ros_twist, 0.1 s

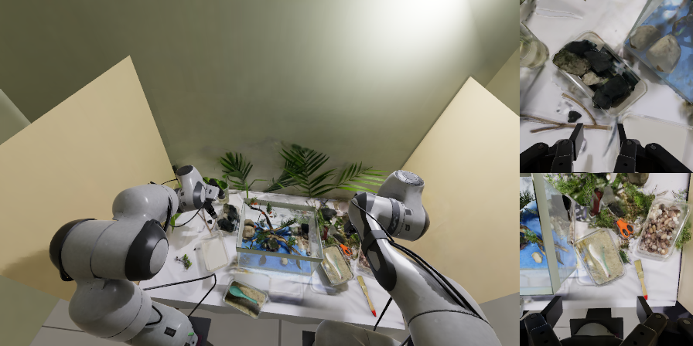R 341 -373 354, 0 0 -100, -4 -100 0, 88. L 499 263 154, 6 -19 -98, -75 -65 8, 43. Camera -73 -5 1109, 68 4 -73, 10 -99 3

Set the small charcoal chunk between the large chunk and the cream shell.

right_twist: {linear: {x: 0.000, y: 0.000, z: 0.000}, angular: {x: 0.00, y: 0.00, z: 0.00}}
right_gripper: {position: 0.088}
left_twist: {linear: {x: 0.042, y: 0.072, z: -0.110}, angular: {x: -0.07, y: -0.13, z: -0.32}}
left_gripper: {position: 0.043}
